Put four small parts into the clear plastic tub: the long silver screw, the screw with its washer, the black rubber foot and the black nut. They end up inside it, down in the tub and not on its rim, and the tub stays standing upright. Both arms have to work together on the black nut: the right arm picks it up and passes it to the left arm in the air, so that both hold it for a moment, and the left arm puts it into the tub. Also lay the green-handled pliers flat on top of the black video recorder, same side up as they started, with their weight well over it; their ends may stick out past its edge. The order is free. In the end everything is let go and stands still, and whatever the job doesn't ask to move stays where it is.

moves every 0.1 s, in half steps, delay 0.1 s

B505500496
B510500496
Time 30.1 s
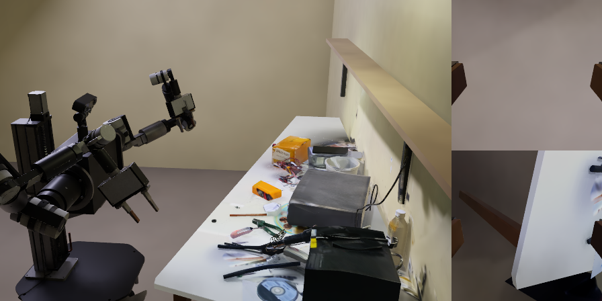C520 R430686600556582493582443490075e347629532 L447687845527596496428518433075e430681898 E500523

B515501496
B519501496
B520501495
B520501495
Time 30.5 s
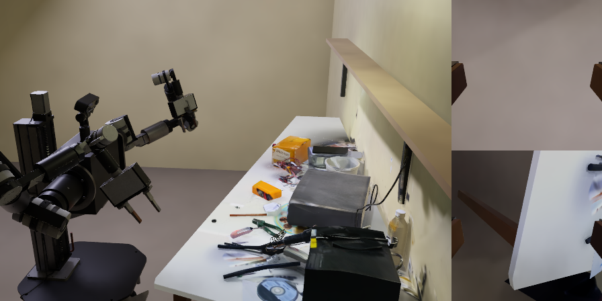C520 R433686599556582493582443490074e349629532 L451687844527596496428517433074e433681897 E500523

B520501495
B520502495
B520502495
B520502495
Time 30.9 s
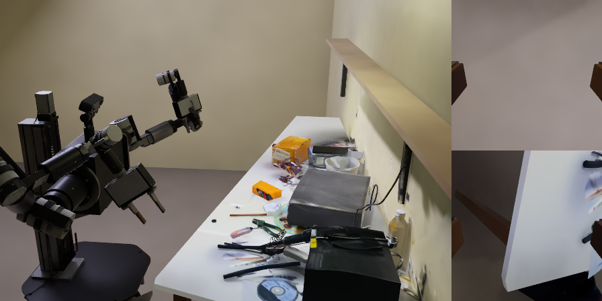C520 R436686598556582492582443489074e352629531 L457687843527596495427518434074e439681896 E500523

B520502495
B520502495
B520502495
B520502495
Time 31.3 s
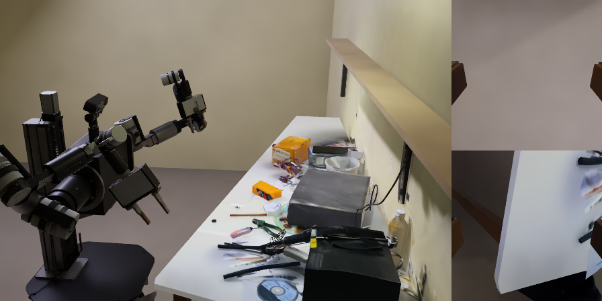C520 R440686596556582492582443488074e355629531 L463687841527596495427518434074e446681895 E500523

B520502495
B520502495
B520502495
B520502495
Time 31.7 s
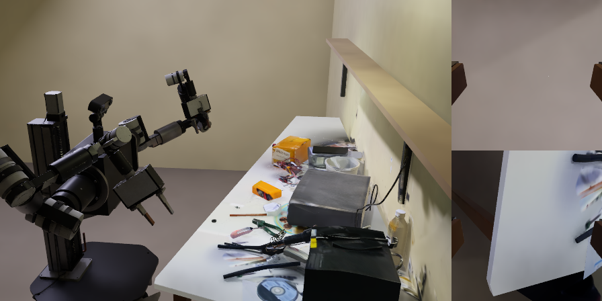C520 R444686595556582491581443488074e359629530 L468687840527596495426518435074e452681893 E500523

B520502495
B520503495
B520503495
B520503495
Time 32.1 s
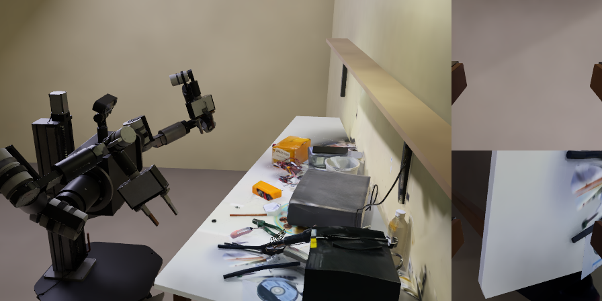C520 R448686594556582491581443487074e362629530 L474687838527596495426518436074e458681892 E500523

B520502495
B520502495
B520502496
B520502495
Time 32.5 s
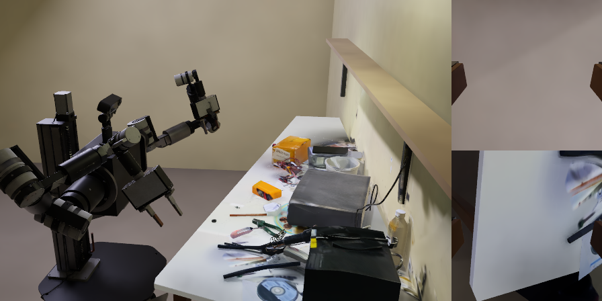C520 R451686593556582490581443486074e365629529 L480687837527596494425518436074e465681891 E500523

B520502495
B520502495
B520502495
B520502495
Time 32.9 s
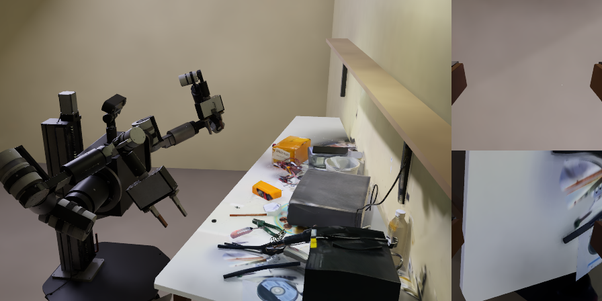C520 R455686591556582490581443485074e368629529 L486687835527596494425518437074e471681889 E500523

B520502495
B520502495
B520502495
B520502495
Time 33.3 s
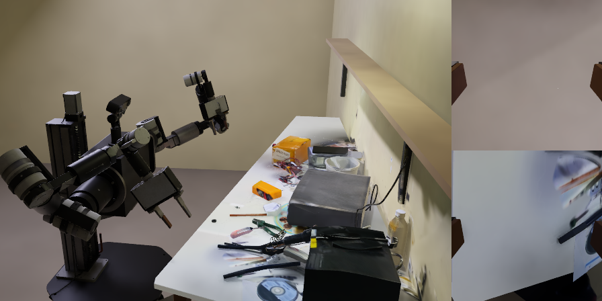C520 R459686590556582489581443485074e371629528 L492687834527596494424518437074e477681888 E500523

B520502496
B520501496
B520501495
B520501495
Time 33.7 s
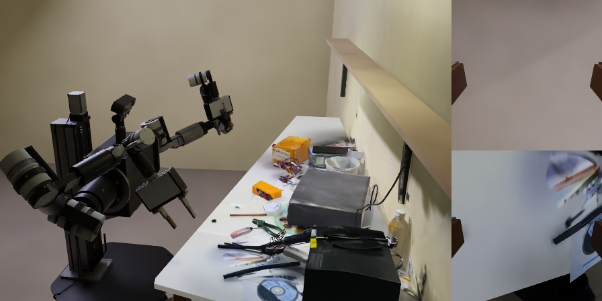C520 R463686589556582489581443484074e375629528 L497687832527596494424518438074e483681886 E500523

B521501495
B521501495
B521501495
B520501495
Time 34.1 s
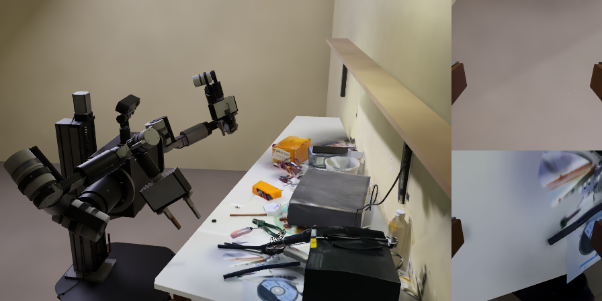C520 R466686587555582488581443483074e378629527 L503687830527596493423518439074e490681885 E500523

B520500495
B520500495
B520500495
B520500495
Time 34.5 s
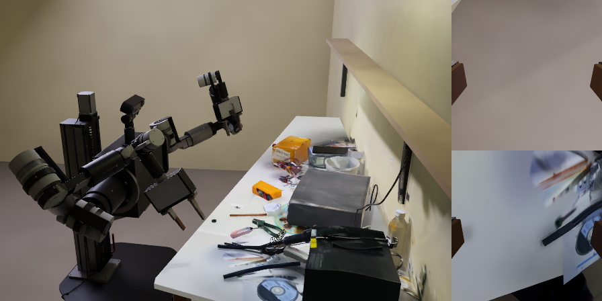C520 R470686586555582488581443483074e381629526 L509687829527596493422518439074e496681883 E500523

B520500495
B520500496
B520499496
B520499495
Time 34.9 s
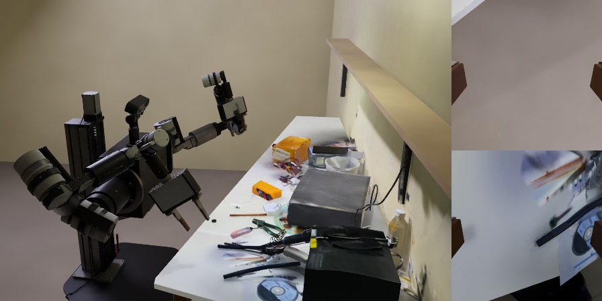C520 R474686585555582487580443482074e384629526 L515687827527596493422518440074e502681882 E500523

B520499495
B521499495
B521500495
B521500495
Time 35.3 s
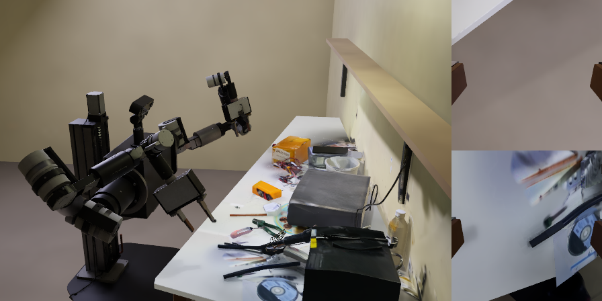C520 R477686583555582487580443481074e387629525 L520687825527596493421518441074e508681880 E500523

B520500495
B520499495
B520499495
B520499495
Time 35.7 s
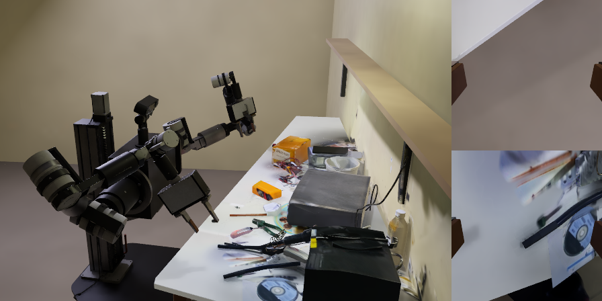C520 R481686582555582486580443481074e390629524 L526687823527596493421518441074e514681878 E500523

B520499495
B520500495
B520500495
B521500495
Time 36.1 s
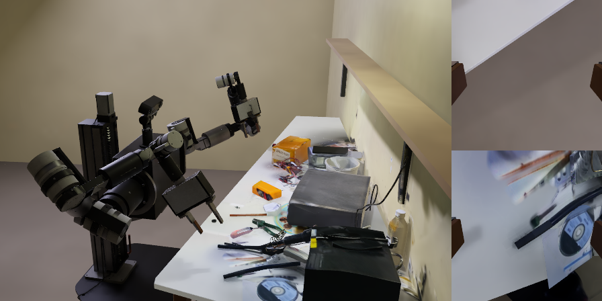C520 R485686580555582486580443480074e394629523 L532687821527596492420518442074e520681876 E500523

B521500495
B521499495
B520499495
B520499496
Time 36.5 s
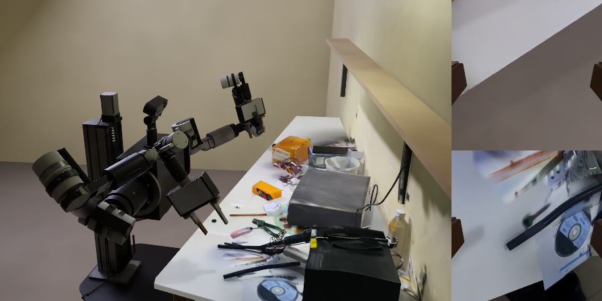C520 R488686578555582485580443479074e397629523 L538687819527596492420518443074e527681874 E500523

B520499496
B520500495
B520500495
B521500495
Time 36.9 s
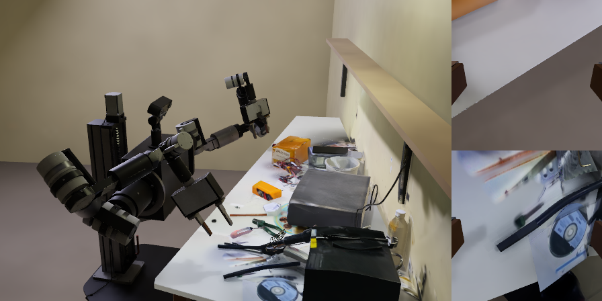C520 R492686577555582485580443479074e400629522 L543687817527596492419518443074e533681872 E500523

B521499495
B521499495
B520499495
B520499495
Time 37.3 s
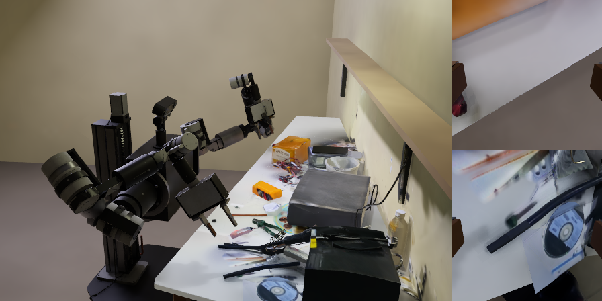C520 R496686575554582485579443478074e403629521 L549687815527596492419518444074e539681870 E500523

B520500495
B520500495
B520500495
B521500495
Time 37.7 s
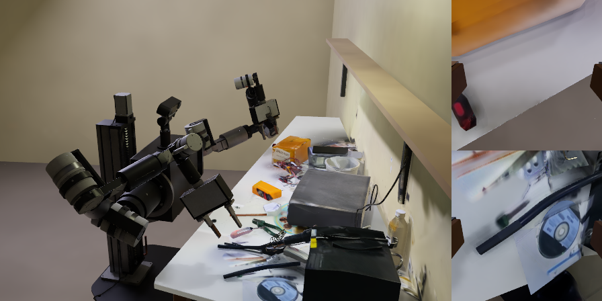C520 R499686573554582484579443477074e406629520 L554687813526596491418518445074e545681868 E500523

B520499495
B521499495
B520499495
B516499497
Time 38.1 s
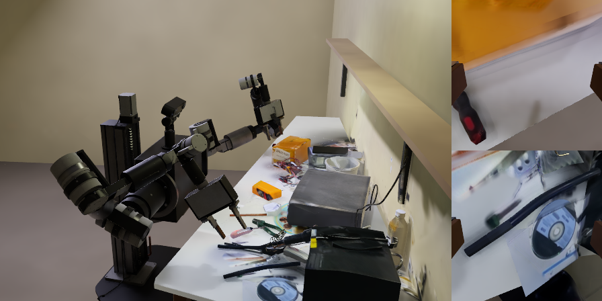C520 R503686571554582484579443477074e409629519 L560687810526596491418518445074e551681866 E500523

B511499498
B506499499
hold
hold
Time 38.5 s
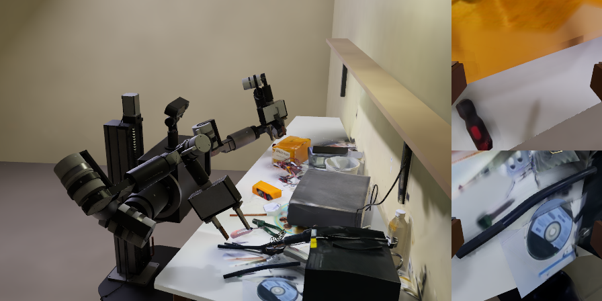C520 R505686570554582483579443476074e411629518 L563687809526596491418518446074e554681865 E500524

hold
E507604
E507604
E503561
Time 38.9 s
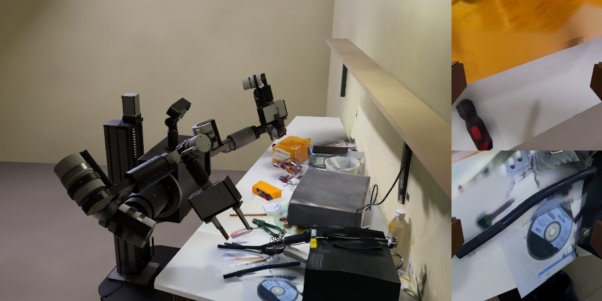C520 R505686570554582483579443476074e411629518 L563687809526596491418518446074e554681865 E501533

E501515
hold
hold
R500500500508510498460
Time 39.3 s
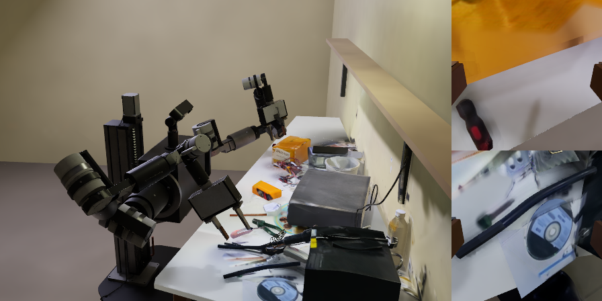C520 R505686570554582483579443476074e411629518 L563687809526596491418518446074e554681865 E501543

R500500500514522497460
R500500500517526494481
R500500500519528493495
R500502498519530495500
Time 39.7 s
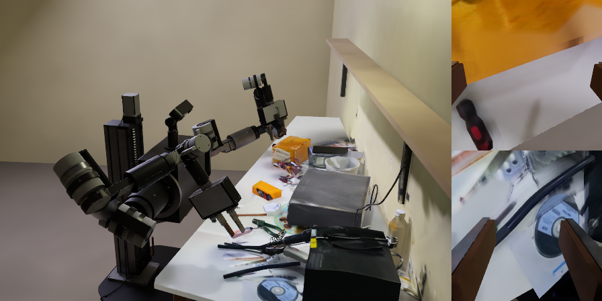C520 R505685570554582484571444458036e410628519 L563687809526596491418518446074e554681865 E501543

R500502500519530495500e486486512
R500500500510516498500e488488511
hold
hold
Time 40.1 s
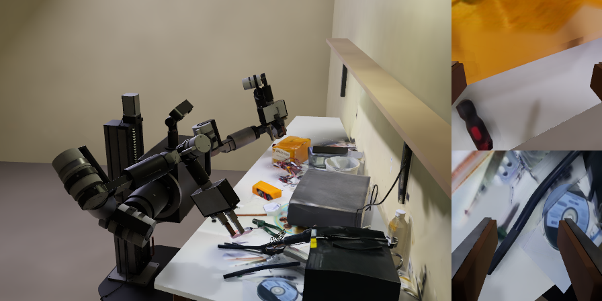C520 R505686570554583483562448441035e409626520 L563687809526596491418518446074e555681865 E501543

hold
R501502512502500501500e507494504
R503506543506502507500e528476522
R502512582510504514500e560454542
R498522620513504519500e587440565
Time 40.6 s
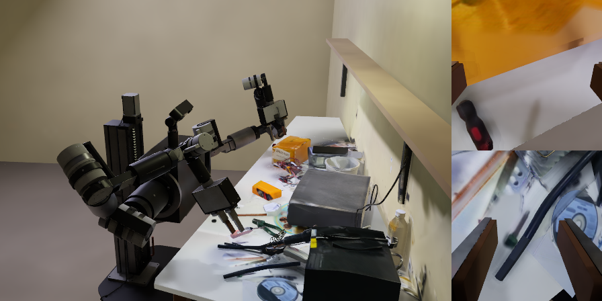C520 R505686577550585486563452439035e414622524 L563687809526596491418518446074e555681864 E501543

R491534649515506525500e607438586
R477546669515508533500e623442602
R461556677516508537500e628456614
R445560673512508538500e623472617
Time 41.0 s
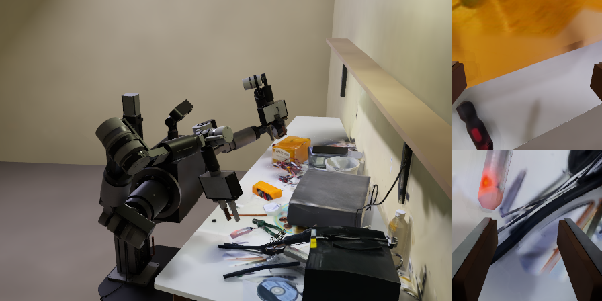C520 R501694610530595494567475430035e436610543 L564687809526596491418518446074e555681864 E501543

R434556660508510537500e614486615
R432550635507510533500e595500604
R439538600505506526500e568506580
R461522557502504516500e539506548
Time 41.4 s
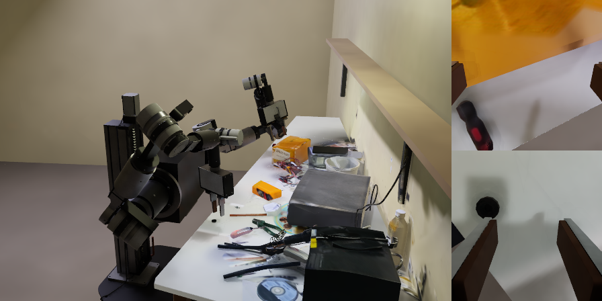C520 R487705642505600500565497424035e458607565 L563687809526596491418518446074e555681864 E501543

R487510522500502506500e516502521
R499502504
hold
hold
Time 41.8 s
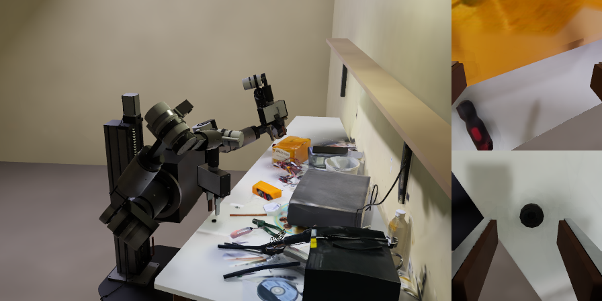C520 R484707647500600500564500423035e463608570 L563687809526596491418518446074e555681864 E501543

hold
R499516496e506504499
R498546490e514510498
R495552489e516510498
R497526495e508506500
R500504498
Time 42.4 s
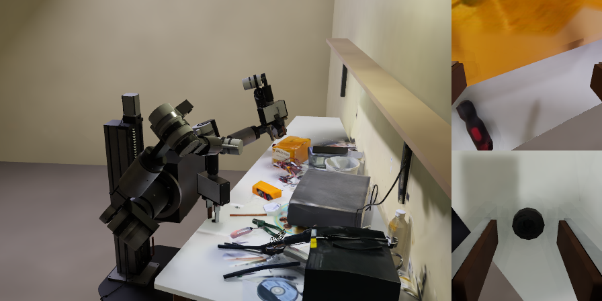C520 R484715645500600500564500423035e465609570 L563687809526596491418518446074e555681864 E501543

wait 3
R500502500
R500504502
R500504502
R500506500
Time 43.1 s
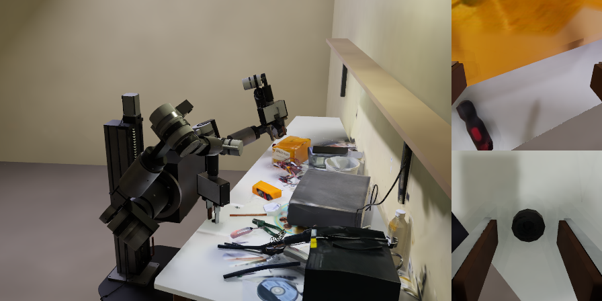C520 R484715646500600500564500423035e465609570 L563687809526596491418518446074e555681864 E501543

R500506500
R500504500
R500504500
hold
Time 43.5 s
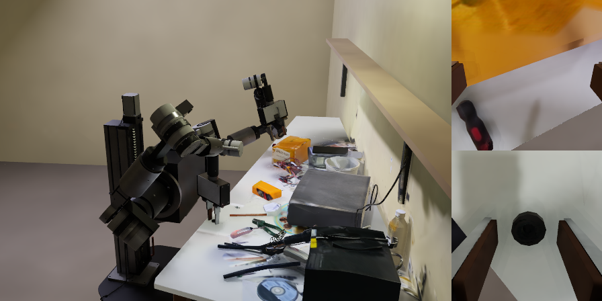C520 R484716646500600500564500423035e465610570 L563687809526596491418518446074e555681864 E501543

R500504500
R500500500
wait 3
R500500500500500500465 L500500500500500500460
R500500500500500500465 L500500500500500500460
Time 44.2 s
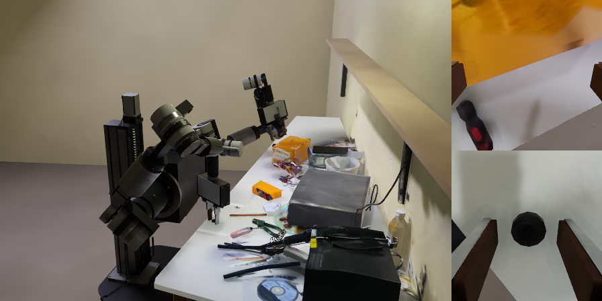C520 R484716646500600500564500423026e465610570 L563687809526596491418518446064e555681864 E501543

R500500500500500500483 L500500500500500500469
R500500500500500500483 L500500500500500500483
R500500500500500500483 L500500500500500500493
hold
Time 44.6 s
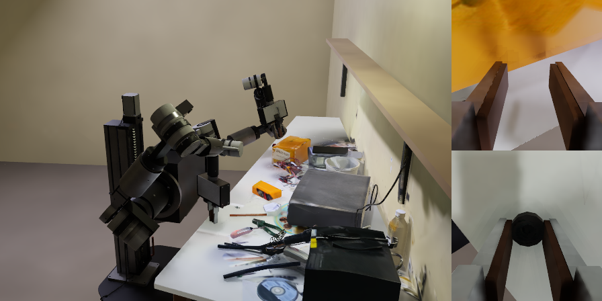C520 R484716645500600500564500423018e465610570 L563687809526596491418518446024e555680864 E501543

hold
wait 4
R509472510502502500490 L493470498
R517444518 L489440497
R533428533510510491490 L491416482494506510500
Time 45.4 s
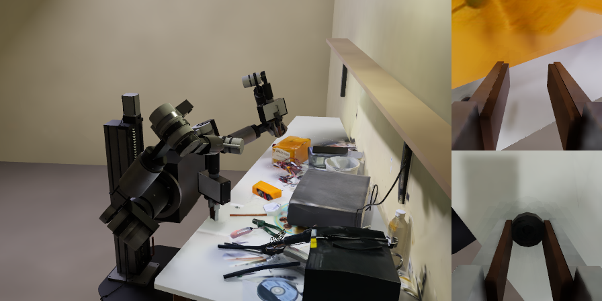C520 R485712647500600500563500423018e464609570 L562682809526596491418517446022e555677863 E501543

R547420546517520487490 L494402469491510521500
R530452528511512493490 L497442480495506514500
R508490506 L499486494e494484501
Le494496510
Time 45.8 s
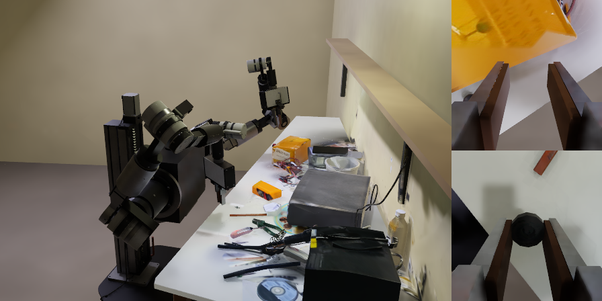C520 R491700653506600508556503417018e460607570 L562668804516598486414507449022e557666856 E501543

hold
hold
hold
R515496517503504497490e502498508
R557486560515518488490e509498527
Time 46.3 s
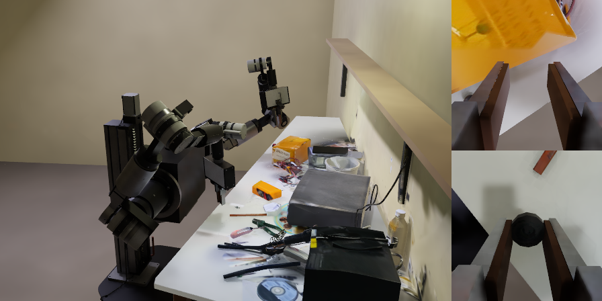C520 R492700654507599509556503417018e461607571 L562668804517598486414508449022e556665857 E501543

R609470608532534479490e518498545
R644448642545544474490e526500559
R660428657551546474490e529504571
R658416653554542476490e527506573
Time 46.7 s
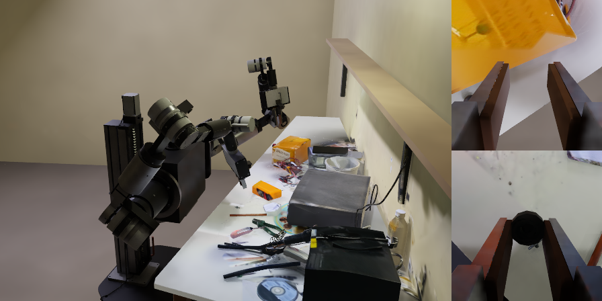C520 R518690679528591531533521408018e464607580 L562668804516598486414507449022e556665857 E501543

R638412634552536478490e523508566
R603422603544526485490e518508553
R559452561525514492490e511506534
R520484522507504496490e504502514
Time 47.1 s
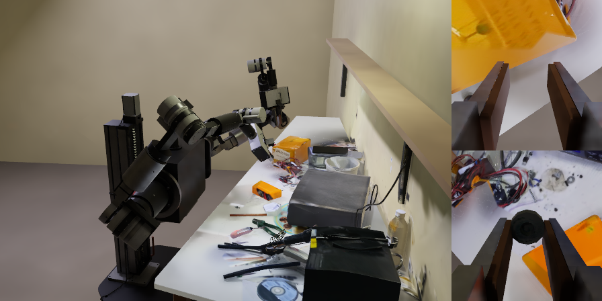C520 R544673705549571550516549414018e469608593 L562668804516598486414507449022e556665857 E501543

R503498503
hold
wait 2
L498502486499502502500e503498495
L495502448495504512500e508492482
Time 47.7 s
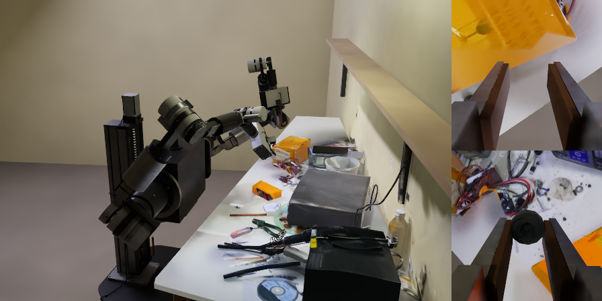C520 R545672707550570551516550415018e469608594 L562668804516598486414507450022e557665856 E501543

L486504398490508525500e515482461
L478504357486508535500e520476443
L470504328484504543500e523472428
L464502309481500548500e522470418
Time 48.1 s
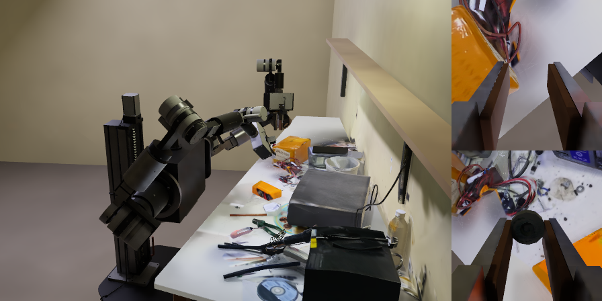C520 R545672707550570551517550415018e470608594 L557669778494597477413484454022e559661847 E501543

L464500301482492550500e521470412
L469498299484486550500e516470407
L480498307487482545500e512474408
L490500325490478540500e507478414
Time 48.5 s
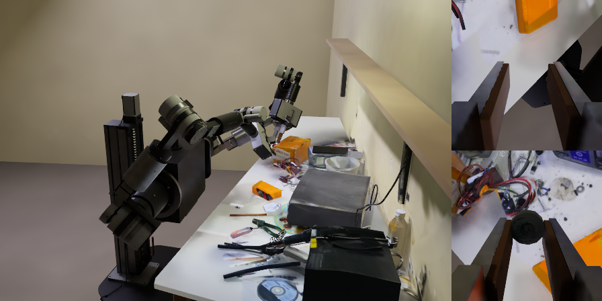C520 R545672707550570551517550415018e470608594 L550668735462584461429447454022e563655829 E501543

L497502352491478531500e504484427
L505504391493482522500e501490446
L504504437497490513500e500494467
L502502477e501498487
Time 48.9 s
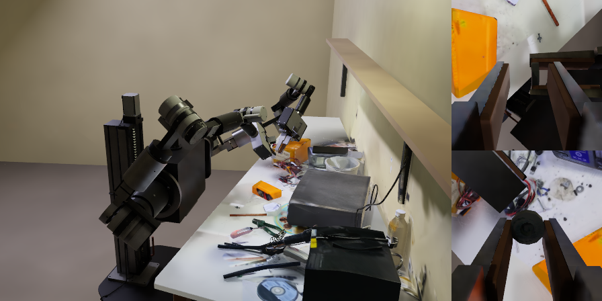C520 R545672707550570551516550415018e469608594 L550668707452572450449431449022e564652815 E501543

hold
hold
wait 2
L496504499e501504504
L486514495e501508506
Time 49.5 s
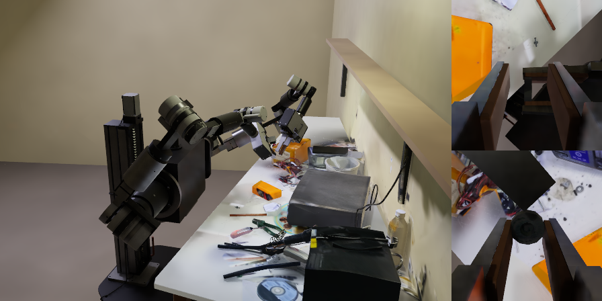C520 R545672707550570551516550415018e469608594 L550669705451572450450430449022e564651814 E501543

L486518495e502508508
L494510500e501504506
hold
hold
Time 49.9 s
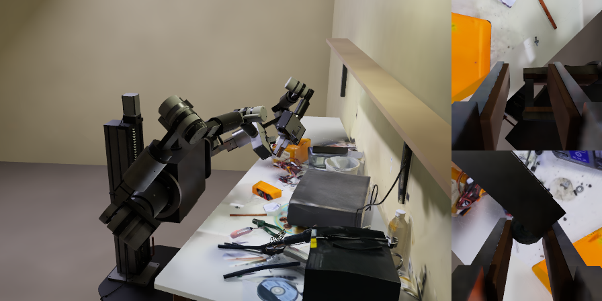C520 R545672707550570551516550415018e469608594 L548671704452572450450430449022e565652814 E501543

hold
hold
L500500500500500500478
L500500500500500500478
hold
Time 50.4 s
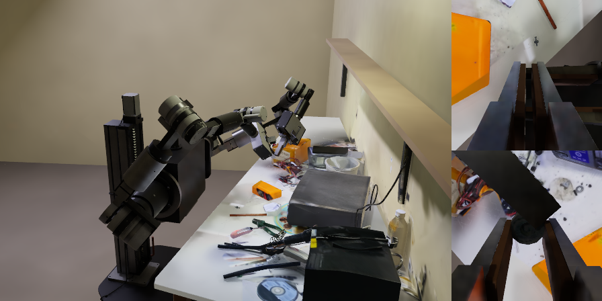C520 R545672707550570551516550415018e469608594 L548671704451572450450430449003e565652814 E501543

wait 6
R500500500500500500538
R500500500500500500538
R500500500500500500524
hold
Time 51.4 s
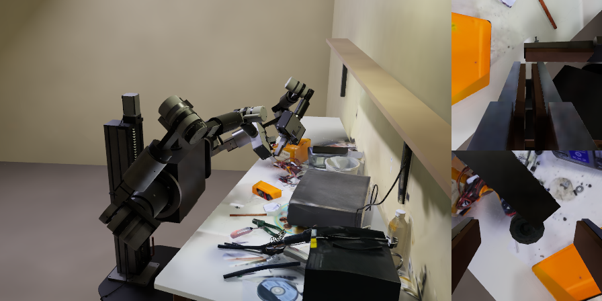C520 R545672707550570551516550415055e469608594 L548671704451572450450430449004e564652814 E501543

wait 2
R486476485 L514476513
R472452472 L528452528
R461432460 L539432538
R455420454 L545420546
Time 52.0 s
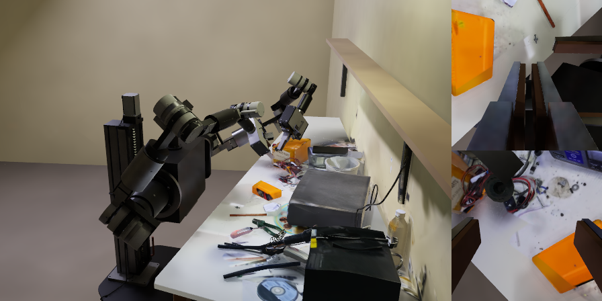C520 R541665702550570551516550415055e466606590 L553664709451572450450430448004e564650814 E501543

R475450473 L525450527e496490491
R495486495 L505486503e505506495
hold
hold
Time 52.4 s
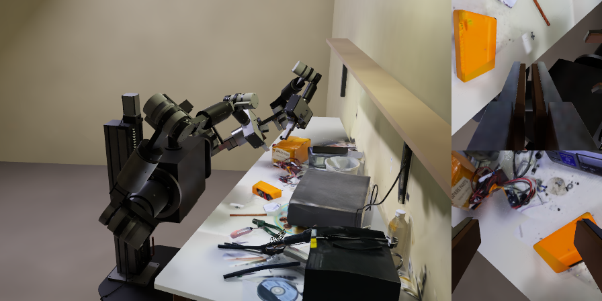C520 R537657698550570551516550415055e460603585 L557656713452572450450430449004e562647813 E501543

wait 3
L512508499499500496497e500500500
L541530500503498487497e498496499
L580554504508496475497e495490495
L614570516513496464497e492484494
